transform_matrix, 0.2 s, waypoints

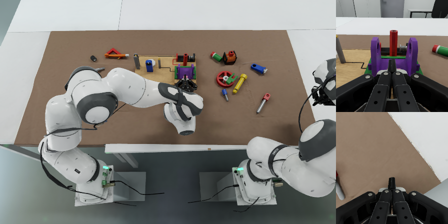R 281 -692 141, -2 2 -100, -67 -74 0, 0. L 474 -72 91, 99 -2 -14, -2 -100 1, 1. Camera -179 1 1049, 42 2 -91, 0 -100 -2
right matrix: 0.743 -0.669 -0.021 0.281 -0.669 -0.743 0.017 -0.692 -0.027 0.001 -1.000 0.141; gripper: 0.000
left matrix: 0.145 -0.020 0.989 0.474 0.010 -1.000 -0.021 -0.072 0.989 0.012 -0.145 0.091; gripper: 0.001

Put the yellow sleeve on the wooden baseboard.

right matrix: 0.741 -0.668 -0.073 0.312 -0.665 -0.744 0.062 -0.666 -0.095 0.003 -0.995 0.137; gripper: 0.040
left matrix: 0.165 -0.014 0.986 0.454 0.014 -1.000 -0.016 -0.068 0.986 0.017 -0.164 0.111; gripper: 0.000
